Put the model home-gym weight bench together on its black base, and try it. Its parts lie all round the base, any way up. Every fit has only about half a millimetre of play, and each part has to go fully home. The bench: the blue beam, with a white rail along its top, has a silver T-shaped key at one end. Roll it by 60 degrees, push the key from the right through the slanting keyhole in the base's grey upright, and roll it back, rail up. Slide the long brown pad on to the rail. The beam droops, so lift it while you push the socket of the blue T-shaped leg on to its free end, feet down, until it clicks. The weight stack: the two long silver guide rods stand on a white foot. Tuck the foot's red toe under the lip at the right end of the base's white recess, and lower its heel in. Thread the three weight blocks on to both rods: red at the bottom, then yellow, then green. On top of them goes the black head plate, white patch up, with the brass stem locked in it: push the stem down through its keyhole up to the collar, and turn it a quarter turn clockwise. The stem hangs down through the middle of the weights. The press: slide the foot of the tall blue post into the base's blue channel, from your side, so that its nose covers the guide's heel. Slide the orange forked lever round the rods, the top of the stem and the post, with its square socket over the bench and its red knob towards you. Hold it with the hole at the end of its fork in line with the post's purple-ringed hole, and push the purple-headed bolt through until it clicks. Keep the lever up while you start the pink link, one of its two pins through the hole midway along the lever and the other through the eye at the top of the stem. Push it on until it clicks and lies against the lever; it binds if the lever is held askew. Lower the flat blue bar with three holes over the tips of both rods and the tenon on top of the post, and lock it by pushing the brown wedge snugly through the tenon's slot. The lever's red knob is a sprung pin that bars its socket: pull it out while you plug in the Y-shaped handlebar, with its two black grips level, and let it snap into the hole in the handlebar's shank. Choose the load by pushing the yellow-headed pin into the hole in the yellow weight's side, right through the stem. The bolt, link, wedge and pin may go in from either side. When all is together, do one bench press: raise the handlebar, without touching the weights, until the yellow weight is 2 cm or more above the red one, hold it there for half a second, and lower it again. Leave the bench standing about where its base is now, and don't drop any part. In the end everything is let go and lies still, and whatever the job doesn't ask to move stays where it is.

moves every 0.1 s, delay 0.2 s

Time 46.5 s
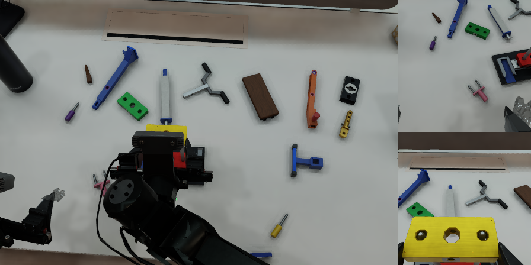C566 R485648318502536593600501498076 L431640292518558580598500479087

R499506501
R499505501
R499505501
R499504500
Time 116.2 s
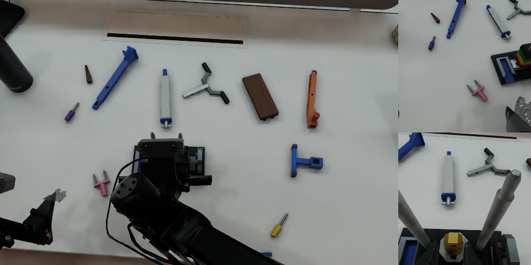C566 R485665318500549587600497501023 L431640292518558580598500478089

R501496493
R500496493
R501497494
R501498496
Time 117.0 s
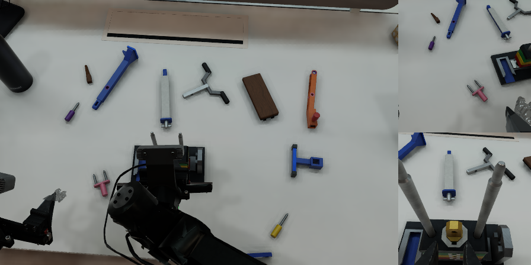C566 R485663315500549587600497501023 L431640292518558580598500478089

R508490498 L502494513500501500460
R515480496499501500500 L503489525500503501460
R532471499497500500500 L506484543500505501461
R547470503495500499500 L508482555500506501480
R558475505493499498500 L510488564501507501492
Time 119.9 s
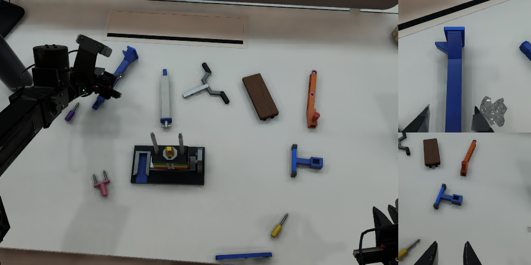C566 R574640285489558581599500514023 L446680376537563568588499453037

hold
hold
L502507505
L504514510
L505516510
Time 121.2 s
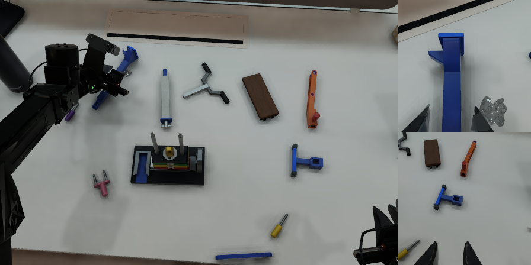C566 R574640285489558581599500514023 L449685382538562569587500452037

L502512503
L500510501
L499508500
L498507499
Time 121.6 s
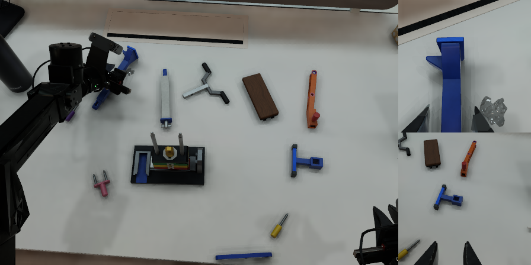C566 R574640285489558581599500514023 L450686383538562569587500451037

L498508499
L499508499
L499506499
L499503500
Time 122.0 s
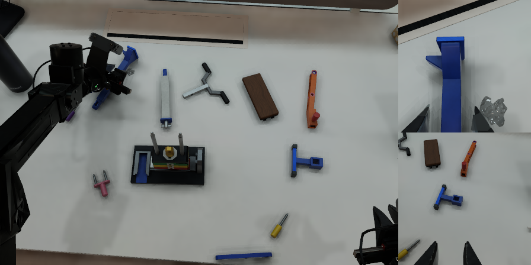C566 R574640285489558581599500514023 L450687383538562568588500452037

hold
hold
L500501500500499500463
L500500500500499500463
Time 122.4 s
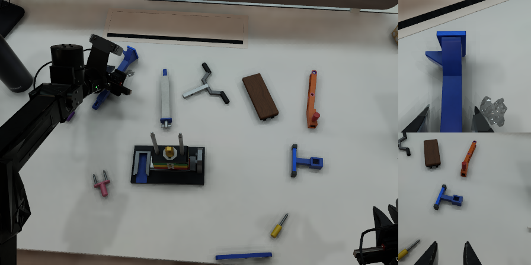C566 R574640285489558581599500514023 L450688383537563568588500452037

L501500500500500500479
L500500500500500500485
L501500500500500500485
L500500500500500500485
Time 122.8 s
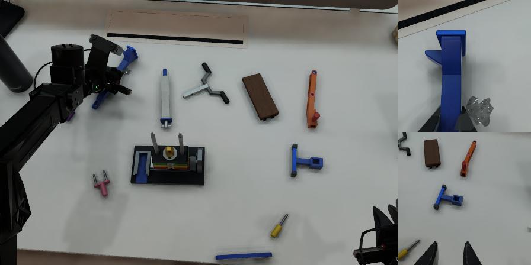C566 R574640285489558581599500514023 L450688383537563568588500453016

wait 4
L501485499501501501490
L501470498
L503446491501503504490
L505425487504504506490
L506418478505506508490
L506423471504507509490
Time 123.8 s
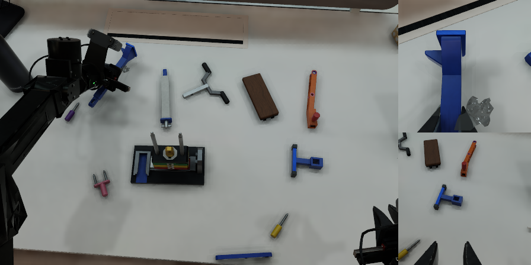C566 R574640285489558581599500514023 L450674380536565567587502451016

L504432462503508511490
L504435457503508512490
L507439450504511515490
L509444446505513517490
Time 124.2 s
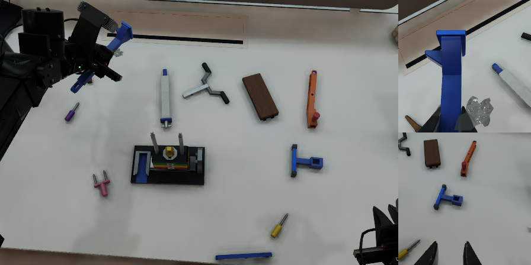C566 R574640285489558581599500514023 L453646368534566567581515444016

L513453440505517523490
L514459437506520527490
L515468434507525532490
L513474434508527535490
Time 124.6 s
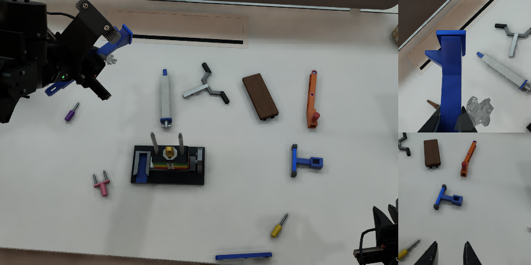C566 R574640285489558581599500514023 L458626346531569566561538431016

L510482439508528536490
L508486443508529536490
L504491449507529536490
L501493452507530537490
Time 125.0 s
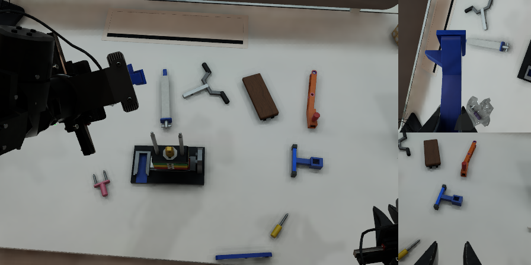C566 R574640285489558581599500514023 L463618322524573564512563423016

L499497457507530536490
L497500460507530536490
L497505467507530536490
L497509472507530536490
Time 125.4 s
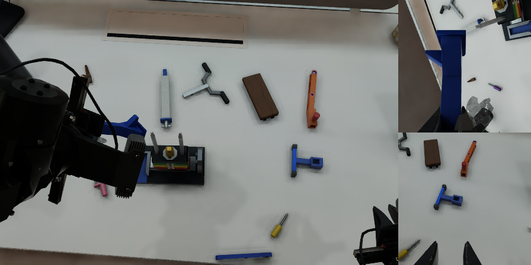C566 R574640285489558581599500514023 L464616304516575564455563437016

L500519481507530536490
L503527489508530536490
L509544503507526532490
L513556514506522528490
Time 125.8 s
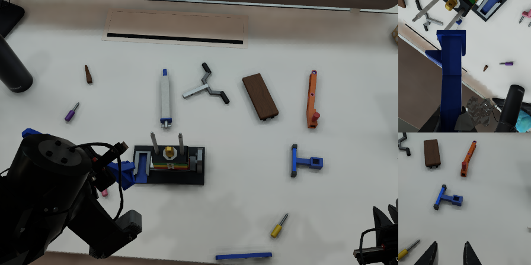C566 R574640285489558581599500514023 L464623295508575565413537468016

L512565520505517521490
L510567521505514516490
L506563520505511512490
L502559519505509510490
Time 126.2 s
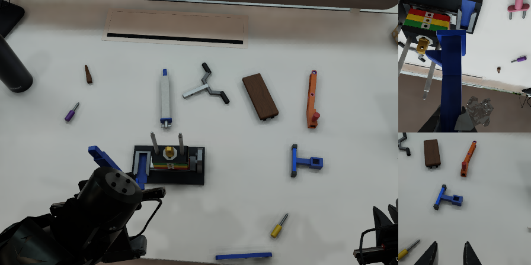C566 R574640285489558581599500514023 L468649299503574567401511493016

L499544517504506506490
L498531516504503504490
L500513512503502501490
L500504506
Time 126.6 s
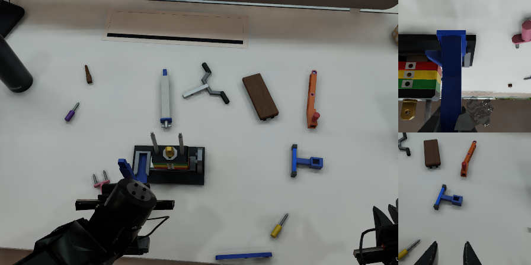C566 R574640285489558581599500514023 L468669305502573569400502501016

L500499502
hold
hold
hold
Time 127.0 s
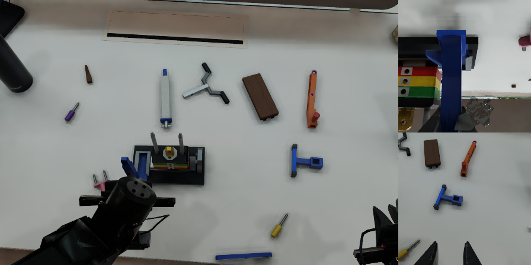C566 R574640285489558581599500514023 L469670306503572570400502502016

L499502502501499501490
L498505503
L498506505502499501490
L498506506
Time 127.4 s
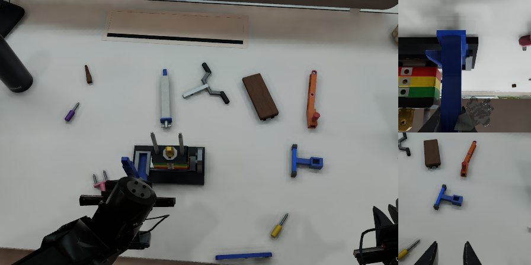C566 R574640285489558581599500514023 L469671306502571570400501502016

L499503505
L499501506
L500500507
L500499506
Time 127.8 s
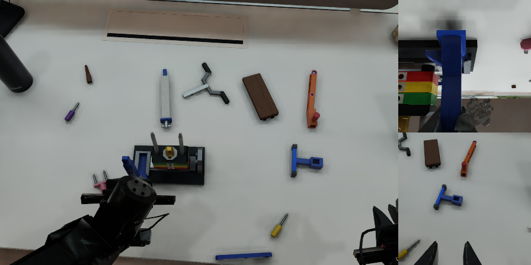C566 R574640285489558581599500514023 L468673308502571571400501502016

L501499502
hold
hold
L501500501
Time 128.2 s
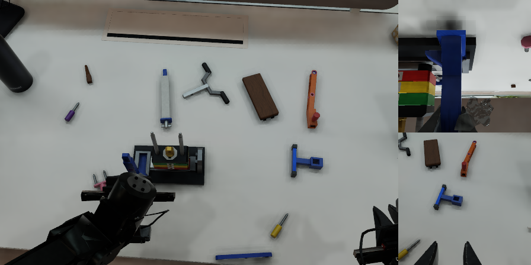C566 R574640285489558581599500514023 L468673309501570571400500501016

L502500501
L502500501
hold
L501500503
L500500506
L500500505
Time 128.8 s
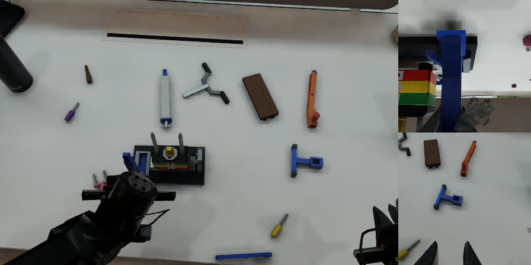C566 R574640285489558581599500514023 L469673310501570571400501501016

L500500505
L500500506
L500500506
L500500507
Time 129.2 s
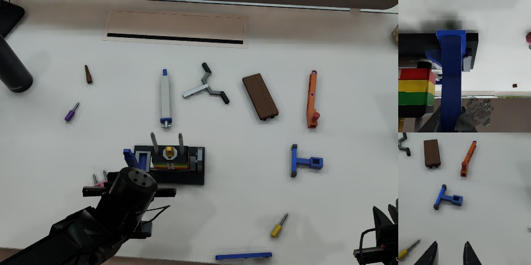C566 R574640285489558581599500514023 L468673312501571571400500501016

L500500508
L500500507
L500500506
L500500507
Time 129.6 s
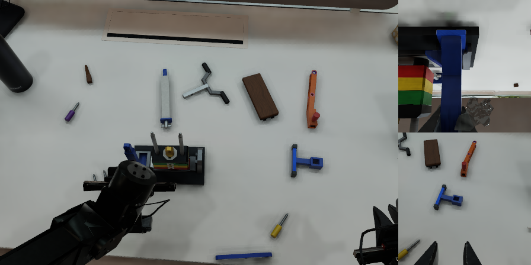C566 R574640285489558581599500514023 L468673314501571571400501501016

L500500506
L500500507
L500500507
L500500507
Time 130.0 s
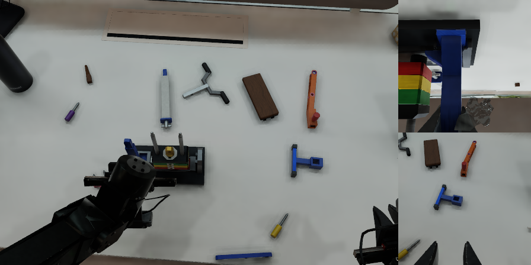C566 R574640285489558581599500514023 L468673317501571571400501501016

L500500507
L500500507
L500500506
L500500507
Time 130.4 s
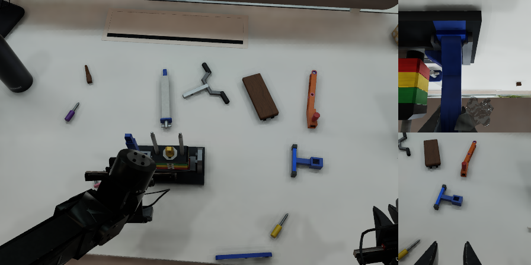C566 R574640285489558581599500514023 L468673319502571571400501501016

L500500508
L500499505
L500500504
L500500505
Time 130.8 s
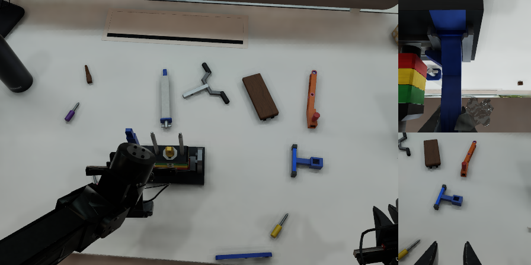C566 R574640285489558581599500514023 L468673321502571571400501501016

L500500504
L500500504
L500500504
L500499504
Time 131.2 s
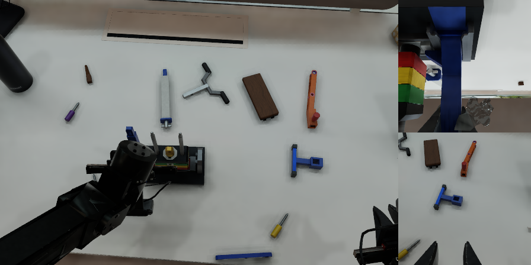C566 R574640285489558581599500514023 L469673322501571570400500502016

L500500500500500500490
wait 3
L500500500500500500514
L500500500500500500512
L500500500500500500509
hold
hold
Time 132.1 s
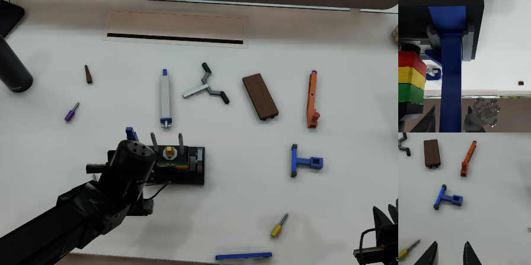C566 R574640285489558581599500514023 L469672322501571570400500502026

hold
L500495494
L500490488
L499486485
L499487484
L498493489
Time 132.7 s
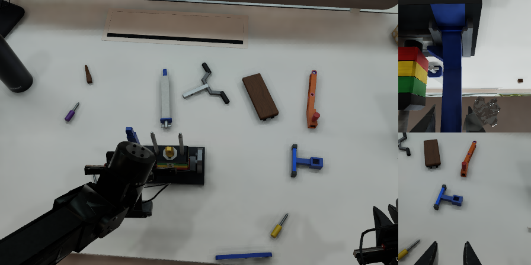C566 R574640285489558581599500514023 L469669319502571571400500503027

L498499494
L498501497
L498501498
L498501498
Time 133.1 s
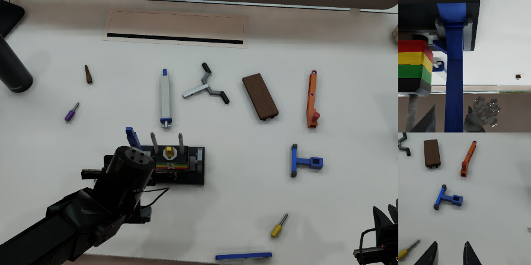C566 R574640285489558581599500514023 L469667317502571570400500502027

L498500498
hold
hold
hold
hold
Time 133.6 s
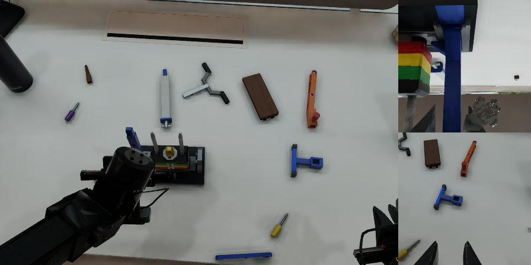C566 R574640285489558581599500514023 L468667317501571570400500502027

R500502514502502500516 L497489495500496496500
R500505527503503500516 L493478490500492491500
R501510545505505499509 L483472485500483481500
R501515556506505500500 L476472482499477473500
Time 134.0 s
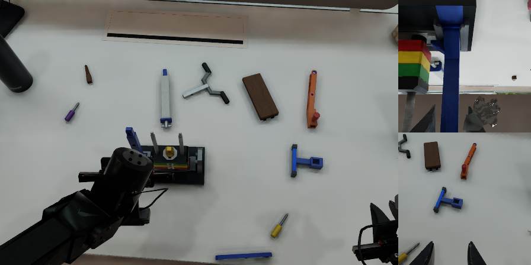C566 R574641290489556582599500513037 L467664315501571570400504497027

R499518563508506500500 L474480481498473468500
R496520566510507500500 L475486482498473467500
R494524565510507501500 L477490483498472466500
R493525564511507501500 L478490483498472466500
